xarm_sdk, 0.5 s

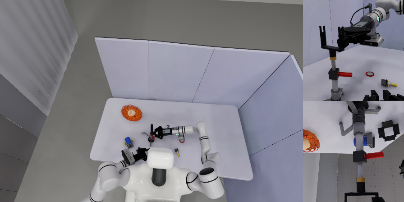R 317 40 215, -7 96 -25, -100 -8 0, 4. L 217 54 131, 56 -75 -34, -80 -59 -1, 17. Camera -119 42 1399, 50 1 -86, 6 -100 2
right.set_servo_cartesian([316.5, 39.7, 214.8, -179.8, 75.4, -85.3])
right.set_gripper_position(50)
left.set_servo_cartesian([217.2, 54.1, 131.0, -178.4, -70.1, -55.1])
left.set_gripper_position(223)

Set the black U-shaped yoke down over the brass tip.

right.set_servo_cartesian([316.7, 33.4, 215.0, -180.2, 75.2, -85.7])
right.set_gripper_position(185)
left.set_servo_cartesian([217.3, 54.2, 131.0, -178.6, -70.0, -54.9])
left.set_gripper_position(234)
